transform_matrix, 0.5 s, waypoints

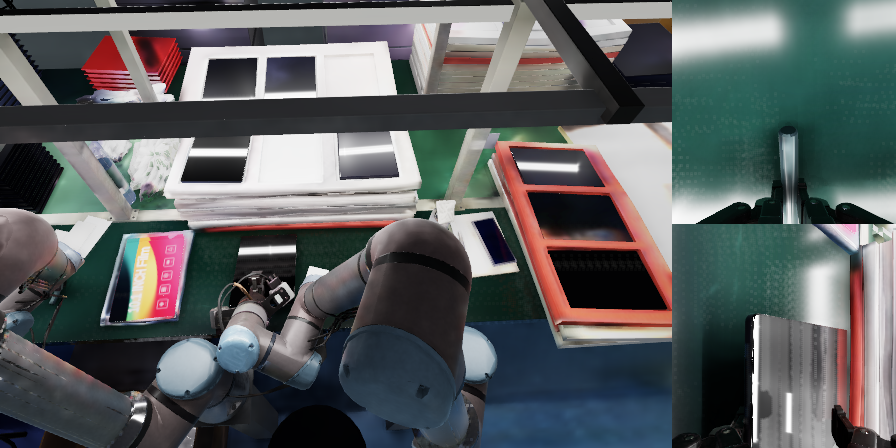R 222 169 62, 71 0 -71, 71 0 71, 66. L 290 737 18, 47 -6 -88, 12 99 0, 13. Camera -189 2 972, 56 -3 -83, -5 -100 1
right matrix: -0.004 0.709 0.705 0.222 1.000 0.002 0.004 0.169 0.001 0.705 -0.709 0.062; gripper: 0.066
left matrix: -0.877 0.120 0.465 0.290 0.105 0.993 -0.059 0.737 -0.469 -0.003 -0.883 0.018; gripper: 0.013

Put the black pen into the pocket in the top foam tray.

right matrix: -0.003 0.708 0.706 0.214 1.000 0.002 0.003 0.167 0.001 0.706 -0.708 0.040; gripper: 0.075
left gripper: 0.000
